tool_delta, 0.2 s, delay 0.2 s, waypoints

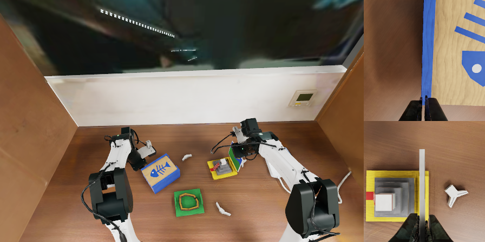R 250 723 478, -10 91 41, 97 -1 24, 4. L -222 781 442, 16 98 12, 59 0 -81, 0. Camera 882, -2 72 69, 100 3 0

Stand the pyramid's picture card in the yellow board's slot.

R497500508500499501496 L500500500499501500500
